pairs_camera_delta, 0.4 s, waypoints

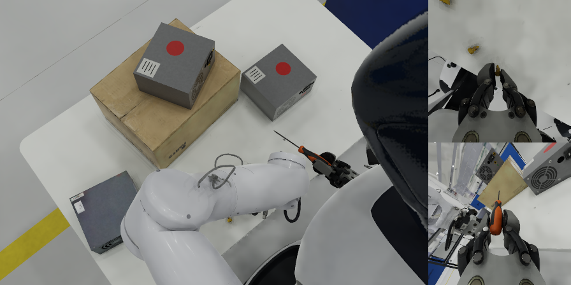R 255 47 1016, -81 -57 14, 34 -27 90, 24. L 90 151 1061, -20 28 94, 22 -92 32, 10. Camera 1082, 0 -36 -93

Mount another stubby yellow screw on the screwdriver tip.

R: position x=+0 y=+0 z=+0 grip=-24 | L: position x=+6 y=-155 z=-24 rotation rx=+13.3 ry=+9.3 rz=+13.9 grip=-7
